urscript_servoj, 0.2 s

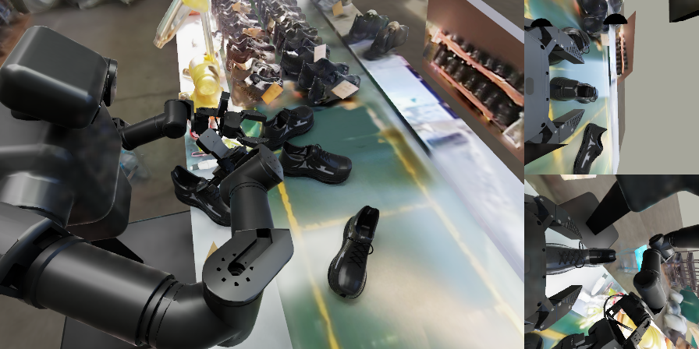R joints -91 -33 109 -114 -44 14 52, 245 78 163, -46 45 -77, 70 72 0, 107. L joints 21 11 7 -132 11 30 -8, 485 223 174, 95 -17 -25, -17 -99 2, 108. Camera 303 -427 864, 13 56 -82, 97 -22 0
servoj([-1.5942, -0.5845, 1.9077, -1.9857, -0.7647, 0.2417, 0.9026]) # right
rq_move(1) # right
servoj([0.3723, 0.1874, 0.1171, -2.3103, 0.1979, 0.5245, -0.1387]) # left
rq_move(0) # left

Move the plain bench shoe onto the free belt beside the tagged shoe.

servoj([-1.5979, -0.5757, 1.9088, -2.0264, -0.7522, 0.2438, 0.9119]) # right
